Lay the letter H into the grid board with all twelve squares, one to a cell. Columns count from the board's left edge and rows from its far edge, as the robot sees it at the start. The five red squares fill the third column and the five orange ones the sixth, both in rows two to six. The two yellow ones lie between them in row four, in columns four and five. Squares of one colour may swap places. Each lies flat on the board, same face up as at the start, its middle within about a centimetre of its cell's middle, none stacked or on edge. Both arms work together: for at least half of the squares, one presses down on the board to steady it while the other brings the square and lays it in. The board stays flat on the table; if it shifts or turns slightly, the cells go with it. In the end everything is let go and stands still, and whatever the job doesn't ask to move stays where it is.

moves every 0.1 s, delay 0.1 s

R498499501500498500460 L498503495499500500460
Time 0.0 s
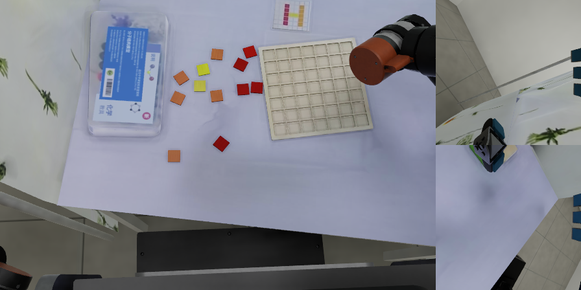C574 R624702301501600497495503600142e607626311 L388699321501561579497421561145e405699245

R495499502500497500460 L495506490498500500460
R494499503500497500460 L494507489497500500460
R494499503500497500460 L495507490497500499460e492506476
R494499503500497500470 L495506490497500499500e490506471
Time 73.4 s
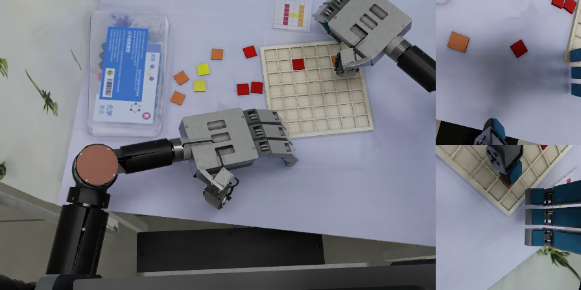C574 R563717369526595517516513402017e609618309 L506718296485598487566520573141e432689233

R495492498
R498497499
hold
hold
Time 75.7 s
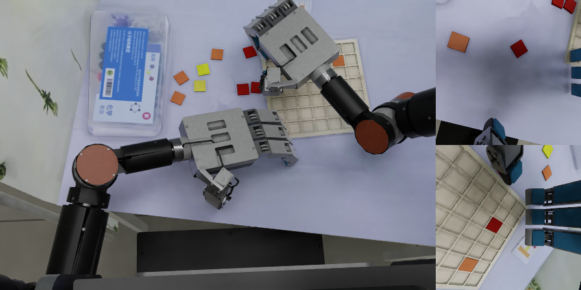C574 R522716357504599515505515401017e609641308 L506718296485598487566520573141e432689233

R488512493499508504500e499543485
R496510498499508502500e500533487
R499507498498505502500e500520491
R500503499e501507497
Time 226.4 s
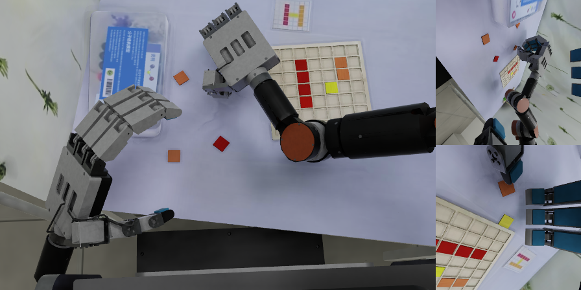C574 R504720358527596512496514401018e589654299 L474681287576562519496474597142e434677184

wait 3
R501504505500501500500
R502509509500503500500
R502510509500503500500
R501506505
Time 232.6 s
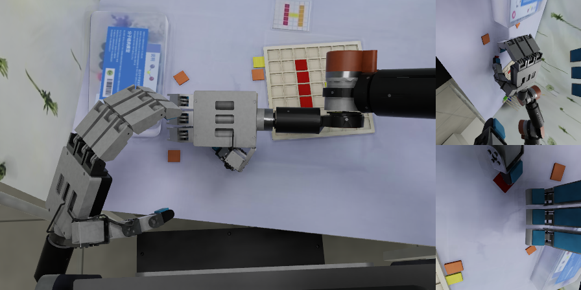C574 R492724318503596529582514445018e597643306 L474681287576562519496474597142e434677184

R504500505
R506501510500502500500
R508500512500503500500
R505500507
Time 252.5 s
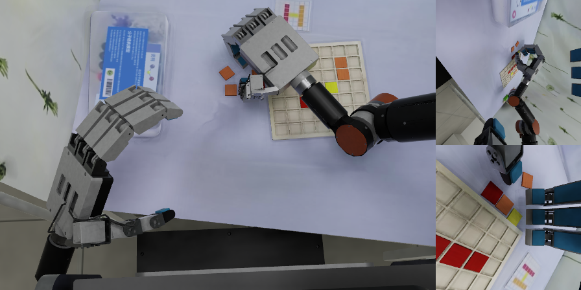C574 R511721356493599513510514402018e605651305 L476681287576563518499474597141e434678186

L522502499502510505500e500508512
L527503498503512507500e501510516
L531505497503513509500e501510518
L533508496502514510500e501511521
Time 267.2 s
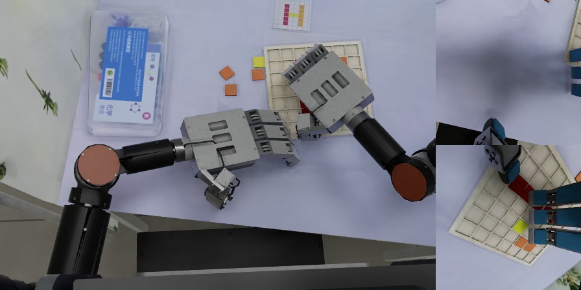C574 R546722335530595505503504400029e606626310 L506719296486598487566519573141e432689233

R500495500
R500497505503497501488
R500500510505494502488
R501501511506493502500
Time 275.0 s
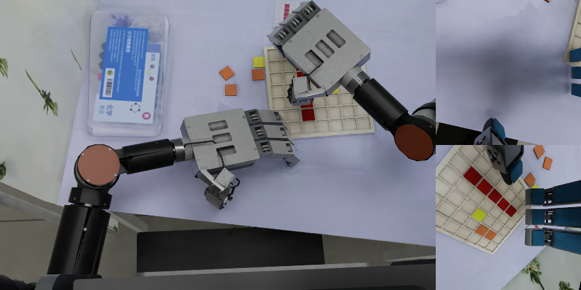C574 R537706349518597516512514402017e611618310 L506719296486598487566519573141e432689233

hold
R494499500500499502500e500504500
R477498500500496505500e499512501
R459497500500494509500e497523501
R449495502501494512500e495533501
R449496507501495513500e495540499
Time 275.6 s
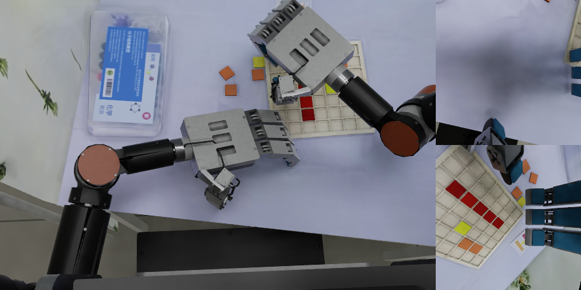C574 R524704349507598517518516403017e610624311 L506719296486598487566519573141e432689233

R457502513500497512500e496544496
R471510520500500509500e497546493
R488520525499503505500e498545490
R502530524498506502500e498541488
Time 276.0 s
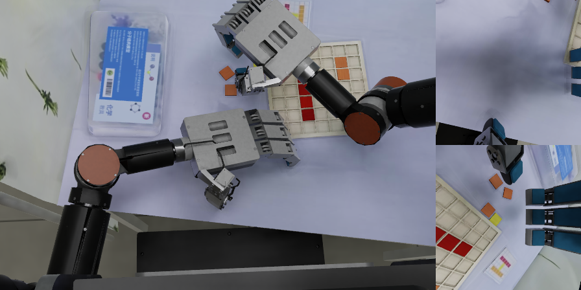C574 R508706355491598517518519404018e609643308 L506719296486598487566519573141e432689233

R510536519497507500500e498536487
R512535512496505499500e499527489
R509522507497503499500e500515493
R504508502e500505498
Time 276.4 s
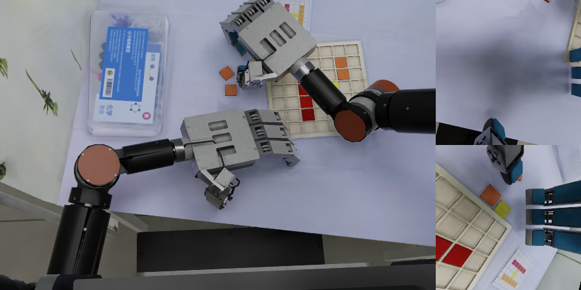C574 R511721363493599514511514402018e608657304 L506719296486598487566519573141e432689233

hold
hold
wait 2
R501505500
R502510500
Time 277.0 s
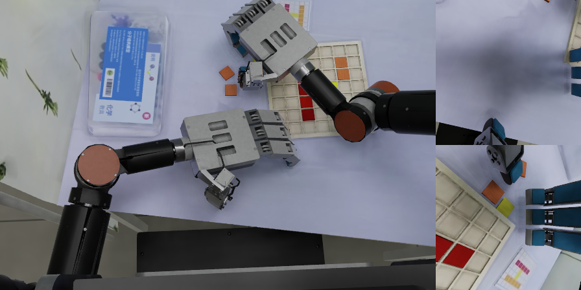C574 R512722363493599513511514402018e608658303 L506719296486598488566519573141e432689233

R502508499
R501505499e493495501
R505503500e496492503
R508500500
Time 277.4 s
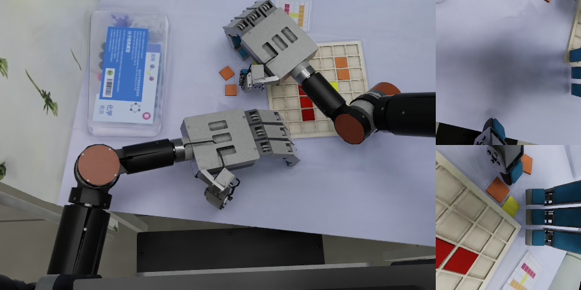C574 R512724363493599513510514401018e607658303 L506719296486598488566519573141e432689233

R507500501
R505500501
R503499500
R501498500
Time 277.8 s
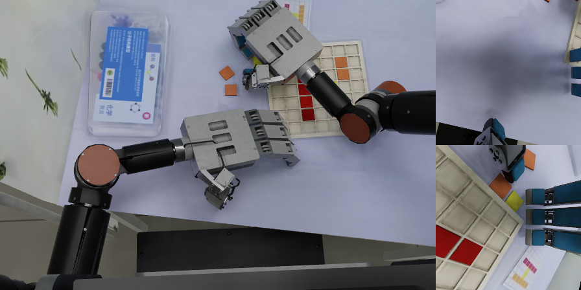C574 R515724363493599513511514402018e608656304 L506719296486598488566519573141e432689233

R501496500
R501494500
R502493501e501491504
R503492501e502490504
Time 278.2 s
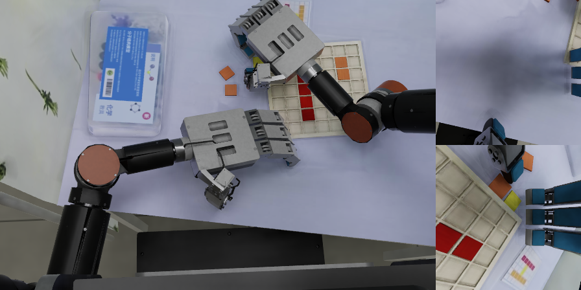C574 R515722363493599513511514402018e610655305 L506719296486598488566519573141e432689233

R504493500
R506494500
R507495501
R507496501
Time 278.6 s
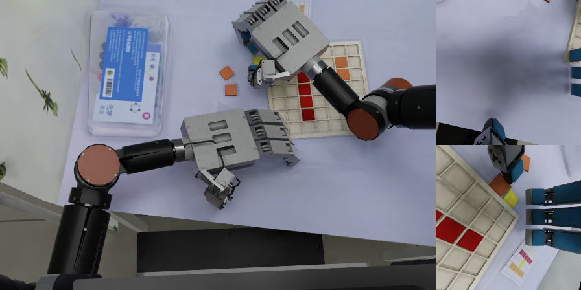C574 R517719363493599513511514402018e612652306 L506719296486598488566519573141e432689233

R507498500
R506499500
R506499501
R506499501
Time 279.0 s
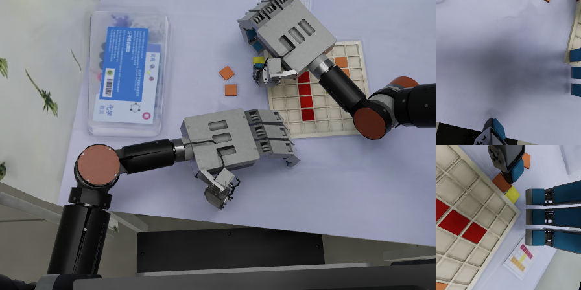C574 R520718363493599513511514402018e614651307 L506719296486598488566519573141e432689233

R503500500
hold
R500499500
R500498500
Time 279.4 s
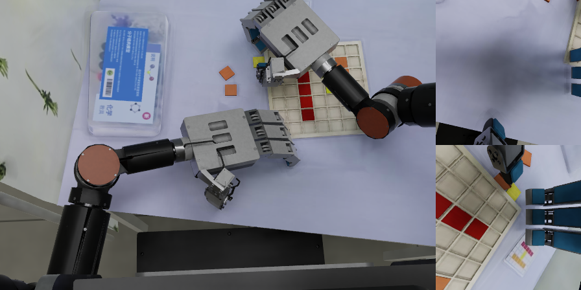C574 R521718363493599513511514402018e615650307 L506719296486598488566519573141e432689233

R500496500
R500495500
R501498498498502499512
R502500496497503499512
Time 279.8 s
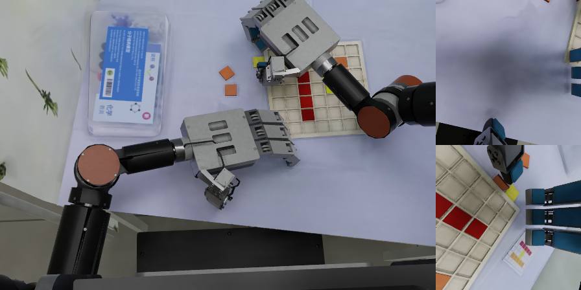C574 R521717363495599512509513401023e616649308 L506719296486598488566519573141e432689233

R501500495498503499505
R501500495498503499500
R500501495497502500500
R501501497
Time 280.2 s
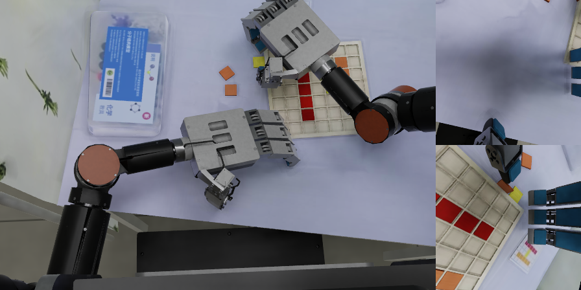C574 R522717361496599510506510401027e616649308 L506719296486598488566519573141e432689233

R501500497499501499500
R501500497498502499500
R500500497
R500500498499501499500
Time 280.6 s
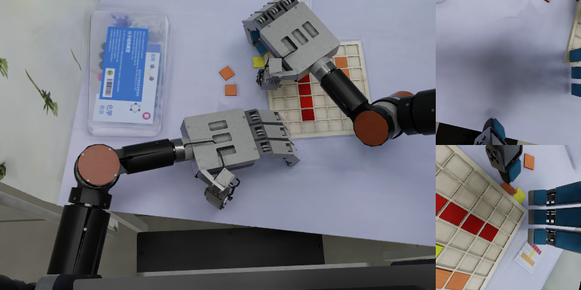C574 R522717360497600507504507400027e617649308 L506719296486598488566519573141e432689233

R500501498499502499500
R500500497499502500500
R500500497498501499500
R500500498
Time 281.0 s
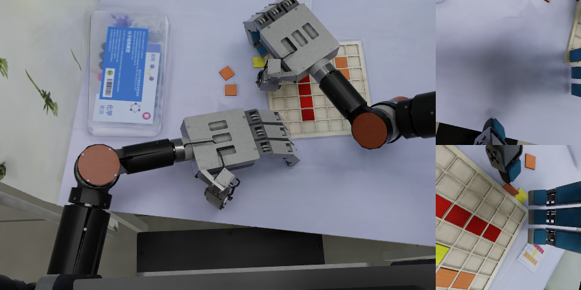C574 R522717359499600506501506400027e617649308 L506719296486598488566519573141e432689233

R500500498499501500500
R501500498499502500500
R500500498
R500499498
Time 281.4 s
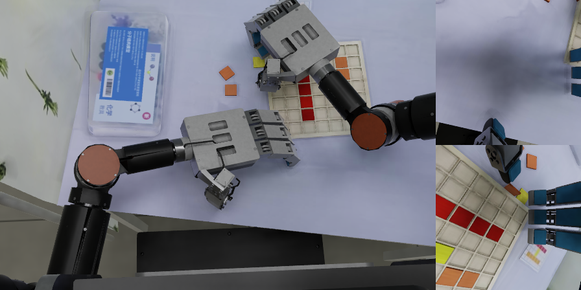C574 R523717358500600504500504400027e617649308 L506719296486598488566519573141e432689233

R500497499e499494502
R500498500e498494502
hold
hold
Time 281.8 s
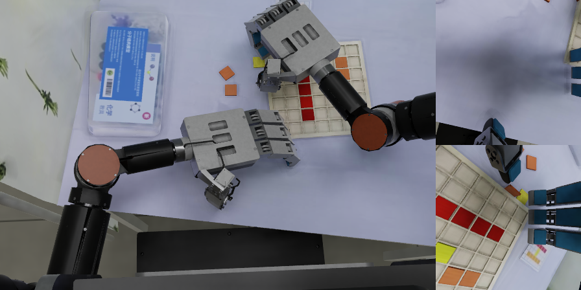C574 R523717358500600504499504400027e616648308 L506719296486598488566519573141e432689233

hold
R499506500
R499511501
R499510500
R499508499
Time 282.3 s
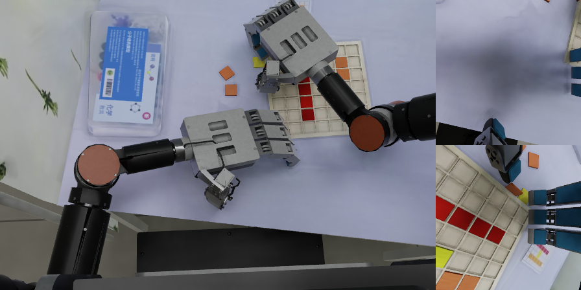C574 R522719358499600504499504400028e615649307 L506719296486598488566519573141e432689233

R500508499
R500506500499500499493
R500503500499500499493
R500500500500500500486
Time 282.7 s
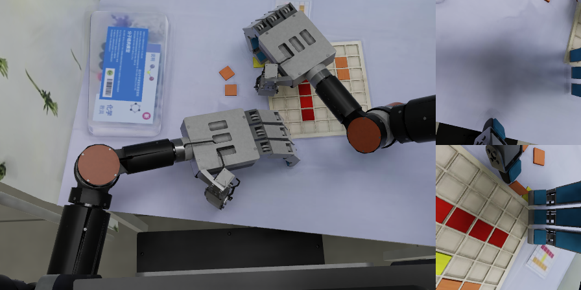C574 R522722358500600503499503400024e614651307 L506719296486598488566519573141e432689233

R500500500500500500489
hold
hold
hold
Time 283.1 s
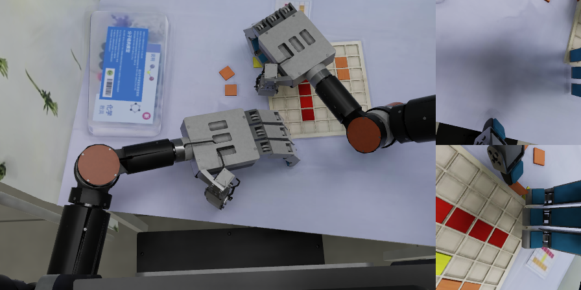C574 R522722358500600503500503400012e614651307 L506719296486598488566519573141e432689233

hold
R500499500
R500495500
R500491500
R500488500500500494500
R500486500500500487500
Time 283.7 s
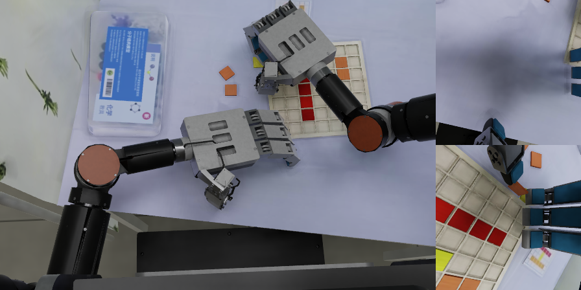C574 R523720358503600503499503400012e614649307 L506719296486598488566519573141e432689233

R498489500499500490500
R498489500499501490500
R499487500500501486500
R498489499499500491500
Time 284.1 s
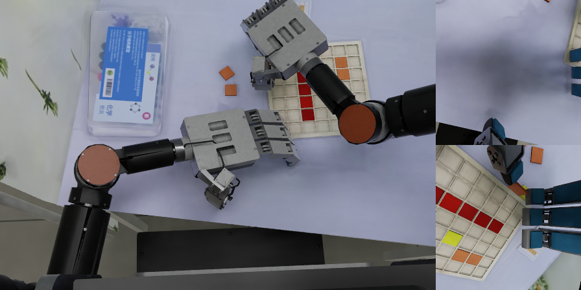C574 R523714358525597503499504400012e610641309 L506719296486598488566519573141e432689233

R498495499
hold
hold
hold
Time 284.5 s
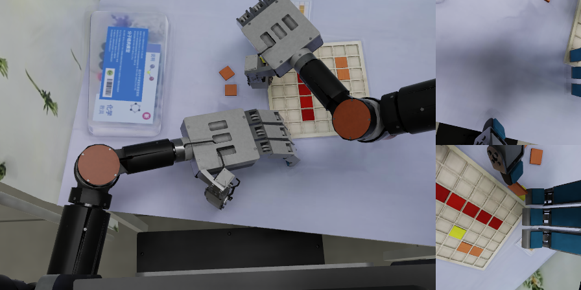C574 R522713358527596503500503400012e608638310 L506719296486598488566519573141e432689233

R501500499e500498500
R503500496501498500500e501493501
R508501492503497500500e502486502
R516503490503496500500e503480502
R524506489502495499500e505475502
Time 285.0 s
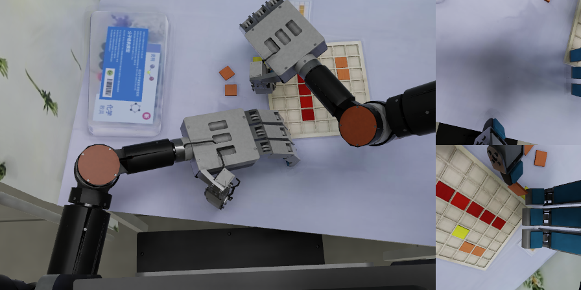C574 R525714355526596506503505400012e608634310 L506719296486598488566519573141e432689233

R535508489502495498500e505473501
R544509490501496497500e507472500
R552508493500498496500e508472499
R556506495499499497500e508473498
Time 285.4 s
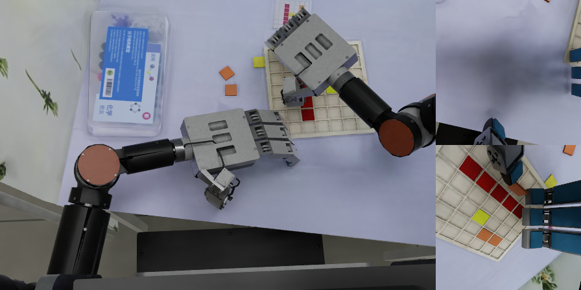C574 R540717351527596509509506401012e611623311 L506719296486598488566519573141e432689233

R556504497498500498500e508476497
R552501498498501497500e507480497
R541499499499501498500e506485497
R525499500e504492498
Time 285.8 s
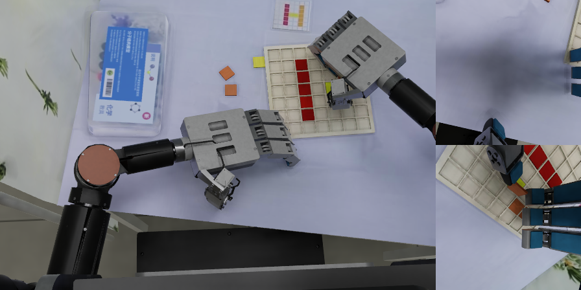C574 R564718350530595505509503400012e614613310 L506719296486598488566519573141e432689233

R510499501e501497499
R503499501
hold
hold
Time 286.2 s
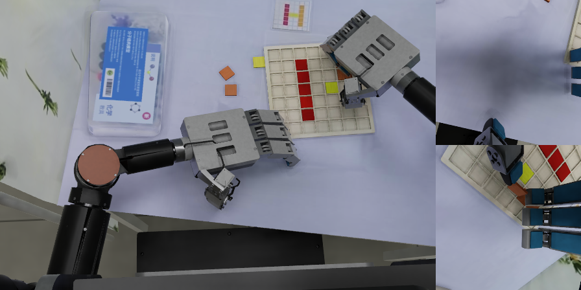C574 R567718350530595506509503400012e614612309 L506719296486598488566519573141e432689233

hold
R500506500
R500512500
R500510499
R500506499
R500504500
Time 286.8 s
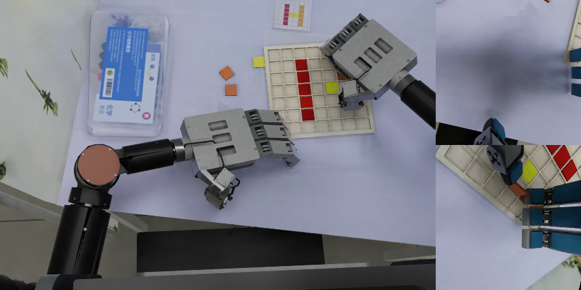C574 R567722350530595506509503400012e614615310 L506719296486598488566519573141e432689233

hold
hold
R500500500500501499522
R500500500500501499522
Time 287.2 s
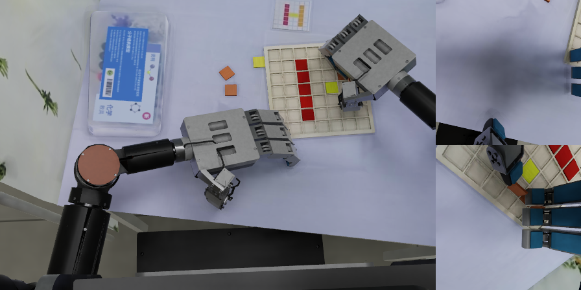C574 R567722350530595506508503400016e614616310 L506719296486598488566519573141e432689233

R500499500500500500509
R500498500
R500497500
R500496500
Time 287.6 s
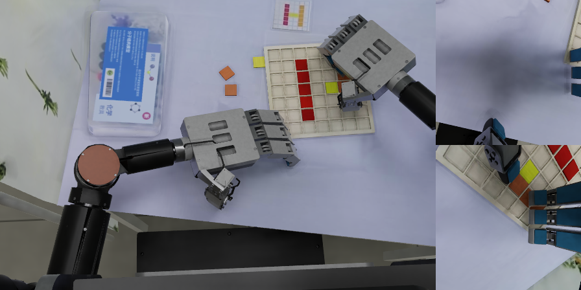C574 R567722350531595506508503400029e614616310 L506719296486598488566519573141e432689233

R501497506503498501488
R501499512507496503488
R502501514508497503500
R502501510505498502500
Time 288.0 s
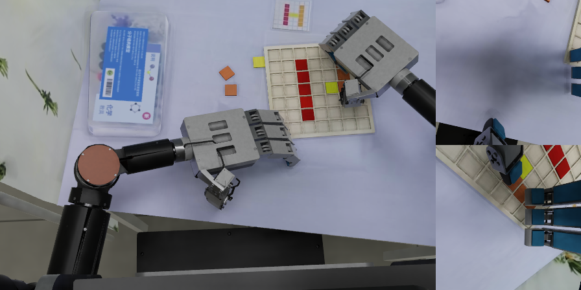C574 R567720354527595513512510401016e615617310 L506719296486598488566519573141e432689233

R501504504
R501508502
R501505501
R502501501
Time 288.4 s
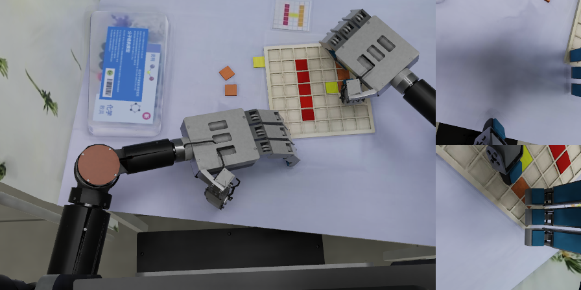C574 R567722356525595517513514402017e616621310 L506719296486598488566519573141e432689233

R504501501
R504501500
R502498500
R501496500
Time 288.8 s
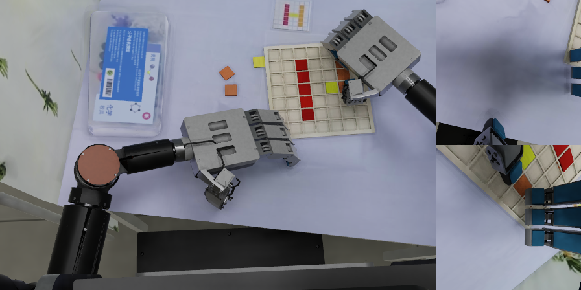C574 R568722356525595516513513402017e616621310 L506719296486598488566519573141e432689233

R498492499
R494489497
R493488496
R493489496
